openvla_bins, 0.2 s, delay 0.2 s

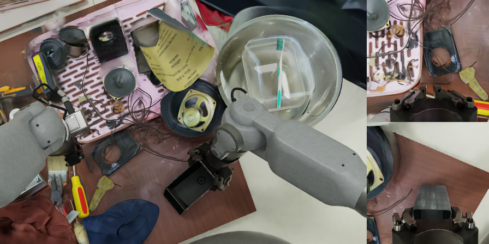R 40 129 1340, -26 42 87, 65 74 -16, 70. L -245 72 1364, 9 19 98, 44 87 -21, 14. Camera 1365, 0 -27 -96

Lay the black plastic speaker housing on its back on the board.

127 128 128 128 127 128 131 128 128 128 128 128 128 35
